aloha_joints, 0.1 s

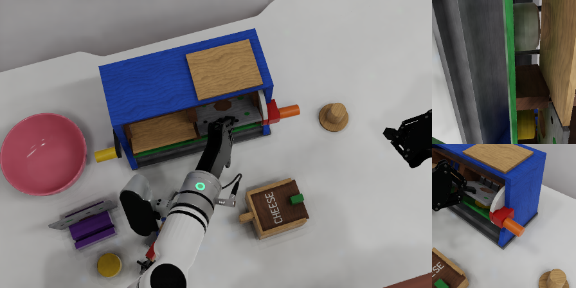R joints 22 42 21 104 21 7 -129, 340 -268 173, 51 43 -74, 65 -76 0, 0. L joints -43 -109 -17 -71 43 33 -38, 449 -44 119, 71 -53 -46, 52 -2 85, 5. Camera 179 64 947, 28 -9 -96, -30 -95 0
[-0.754, -1.896, -0.301, -1.244, 0.753, 0.567, -0.659, 0.08, 0.384, 0.736, 0.369, 1.809, 0.374, 0.129, -2.257, 0.00]

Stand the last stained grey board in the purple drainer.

[-0.751, -1.893, -0.300, -1.250, 0.754, 0.565, -0.658, 0.00, 0.384, 0.736, 0.369, 1.809, 0.374, 0.129, -2.257, 0.00]
